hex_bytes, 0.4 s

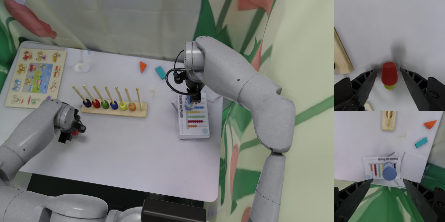R 97 882 370, 0 100 0, 1 0 100, 70. L -399 1074 272, -10 99 3, -27 0 -96, 54. Camera 1092, 0 95 32, 100 0 0

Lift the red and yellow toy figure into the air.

8008008008008008001A97FF8028027EC80980BFFF
